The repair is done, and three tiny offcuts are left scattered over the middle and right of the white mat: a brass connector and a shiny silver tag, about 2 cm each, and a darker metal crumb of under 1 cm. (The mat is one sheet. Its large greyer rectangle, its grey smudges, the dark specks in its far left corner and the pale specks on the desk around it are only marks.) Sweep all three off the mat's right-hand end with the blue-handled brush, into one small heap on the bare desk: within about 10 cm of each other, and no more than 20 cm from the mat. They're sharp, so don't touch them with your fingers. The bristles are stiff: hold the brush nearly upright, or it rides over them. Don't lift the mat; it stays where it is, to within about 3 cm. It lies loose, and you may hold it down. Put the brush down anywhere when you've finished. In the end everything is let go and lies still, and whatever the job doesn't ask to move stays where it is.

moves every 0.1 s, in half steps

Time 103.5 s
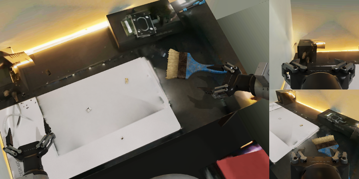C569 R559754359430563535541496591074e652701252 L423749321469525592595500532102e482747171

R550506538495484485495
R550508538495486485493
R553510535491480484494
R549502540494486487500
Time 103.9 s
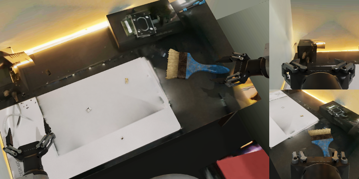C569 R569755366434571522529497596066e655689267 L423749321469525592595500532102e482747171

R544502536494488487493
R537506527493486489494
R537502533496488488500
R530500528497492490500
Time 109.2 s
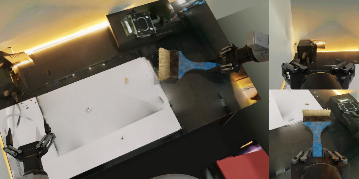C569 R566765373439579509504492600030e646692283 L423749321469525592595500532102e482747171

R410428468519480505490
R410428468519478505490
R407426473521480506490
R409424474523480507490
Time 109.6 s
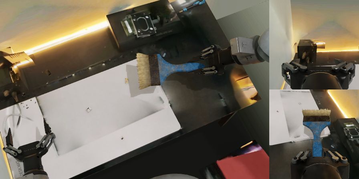C569 R546751365435575511489477597030e646691283 L423749321469525592595500532102e482747171

R407424473523480507490
R406424471521480508490
R404424470521478508490
R406426471521478508490e469532525
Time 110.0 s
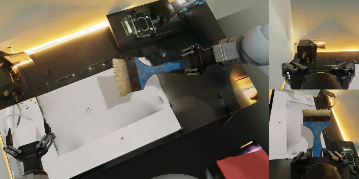C569 R528738360431571512477462590030e643694286 L423749321469525592595500532102e482747171

R406426471521480508490
R417432475519484507490
R431442478515486506490
R463466490544460497490
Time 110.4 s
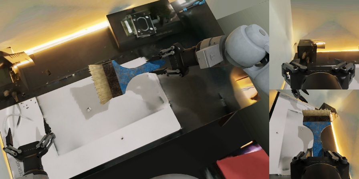C569 R513728355427567512465447577030e637698291 L423749321469525592595500532102e482747171

R488482498572434491490
R502494501578430487490
R502494505580432487490
R503494503580430487490
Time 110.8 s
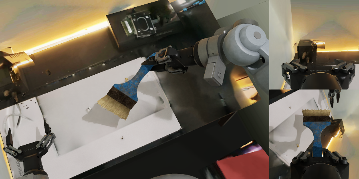C569 R513727356426567512434425509030e638695292 L423749321469525592595500532102e482747171

R504494501580430487490
R501494503578432487490
R498494499577430489490
R516500502591420481490e533348521
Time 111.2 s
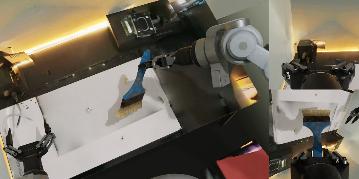C569 R510726357425565514440442445030e640684296 L423749321469525592595500532102e482747171

R522502498598412477490e518402509
R501504485572426485490e501446515
R478506474546442492490e484474524
R450508473522456500490
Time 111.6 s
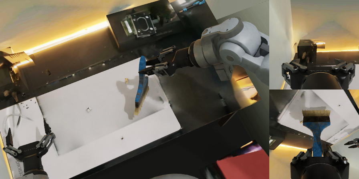C569 R507727355424565508469475408030e640674299 L423749321469525592595500532102e482747171

R431502478511468506490
R446496490507480505490
R449498489507480505490
R438498487509474505490
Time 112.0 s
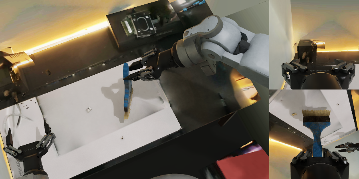C569 R495728350422562497488479403030e631676307 L423749321469525592595500532102e482747171

R446498486507480505490e459490536
R444496489506480507490e457486535
R440500488509474505490
R446500490507478505490
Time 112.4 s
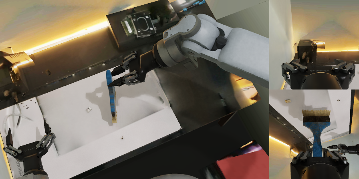C569 R483729346421560485506483402030e621676314 L423749321469525592595500532102e482747171

R444498489507480505490
R438498487509476505490
R446496486506478507490
R446498490509480505490
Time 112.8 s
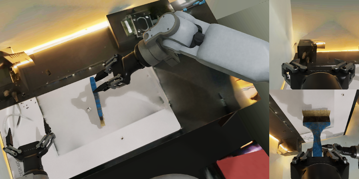C569 R472730342423559475523489403030e610678320 L423749321469525592595500532102e482747171

R438502489509476505490
R443496487506478507490
R451498494507482505490
R455498496507482505490
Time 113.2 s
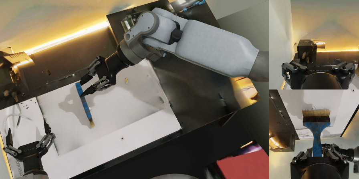C569 R463732339425558467537494407030e599678324 L423749321469525592595500532102e482747171

R454496491505484504490
R463496497505488504490
R480494503503494503490
R482494502504494501490
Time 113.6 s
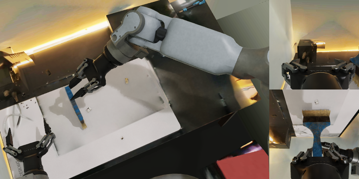C569 R455732336428557460546497411030e589678326 L423749321469525592595500532102e482747171

R482496502504494501490
R479494499503494503490
R483494500503494503490
R485494501501494503490
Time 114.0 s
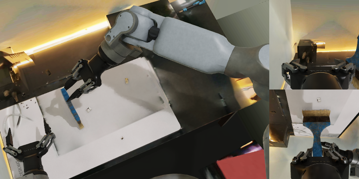C569 R452733335430557458551499414030e585678326 L423749321469525592595500532102e482747171

R483492500501494503490
R484494503503496503490
R490494505
R496494505
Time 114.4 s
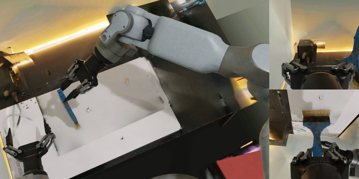C569 R450733334430557456553500415030e582678327 L423749321469525592595500532102e482747171

R499492504
R497492503
R497492503
R499492504
R499492504
R499492504
R499492504
R499492504
R499494504
R499496504
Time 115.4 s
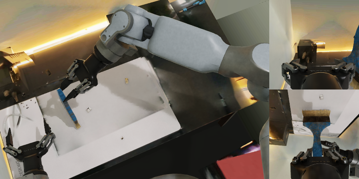C569 R450732334430557456553500415030e582678327 L423749321469525592595500532102e482747171

R499496502
R499496502
R499498502
R499498502
R499496502
R499496502
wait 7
R508506512
R516512519498502499490
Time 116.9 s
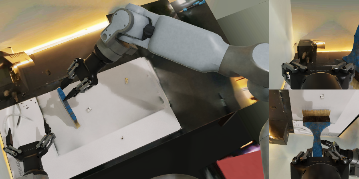C569 R450732336430556456553501415030e582678327 L423749321469525592595500532102e482747171

R524520528499504497490
R524524526499504497490
R540518530
R556512534
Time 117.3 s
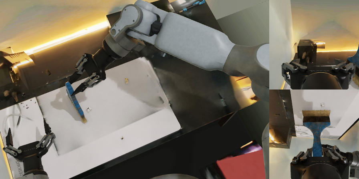C569 R456734341429556457552500415030e585678326 L423749321469525592595500532102e482747171

R563508543501502496490
R565508544
R550508532
R550508532501502496490
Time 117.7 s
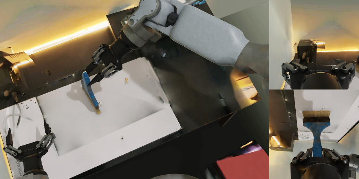C569 R467734348430557458551500414030e591677326 L423749321469525592595500532102e482747171

R557508535
R551508534
R551508534501502496490
R557508535502500494490
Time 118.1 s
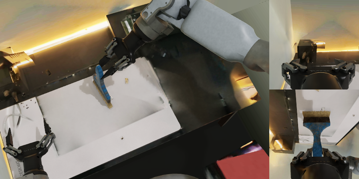C569 R477734354431559458552500414030e595676325 L423749321469525592595500532102e482747171

R551508534
R539508526500518496490
R533508515499532497490e576484480
R537508503499534497490e590486470
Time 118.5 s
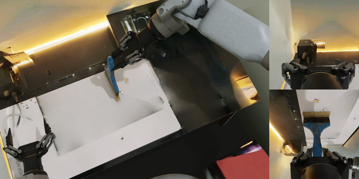C569 R485734361425560470537500407030e606674322 L423749321469525592595500532102e482747171

R536510496500534496490
R531508492499536497490
R532508489499534497490
R531508486499534497490
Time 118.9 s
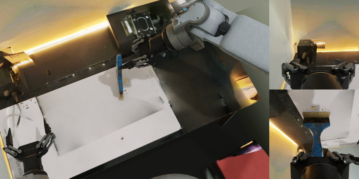C569 R492734363421561492509500400030e621673315 L423749321469525592595500532102e482747171

R530508483499536497490
R530508482499536497490
R529508479498534499490
R528508476498534499490
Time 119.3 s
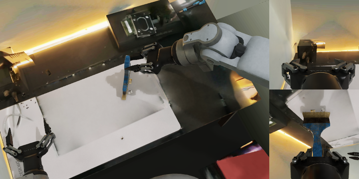C569 R498734363422561515480500402030e633673306 L423749321469525592595500532102e482747171

R526508476499534497490
R542508467497522497490
R560508461497512497490
R546508479499508497490
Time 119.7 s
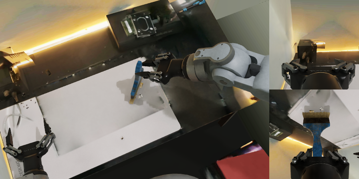C569 R506734359426562527466499406030e641671299 L423749321469525592595500532102e482747171

R543508478
R547508477497498497490
R542508486
R510488495
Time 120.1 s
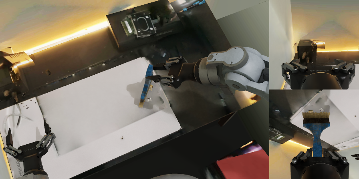C569 R514734356427562527465499406030e646668292 L423749321469525592595500532102e482747171

R492470499
R481454504
R475450503
R482470502
